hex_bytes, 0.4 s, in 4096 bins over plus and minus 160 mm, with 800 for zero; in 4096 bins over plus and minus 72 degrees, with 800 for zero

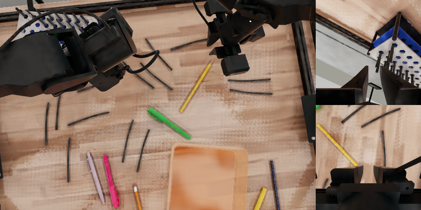R 139 650 224, -30 95 -10, -24 2 97, 21. L -143 536 211, -5 79 61, -83 31 -46, 14. Camera 699, 0 99 12, 100 0 0

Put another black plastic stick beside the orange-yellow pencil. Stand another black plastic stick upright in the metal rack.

4BD4457367AD8138C6A12AA85CBA2388E9ED431B87
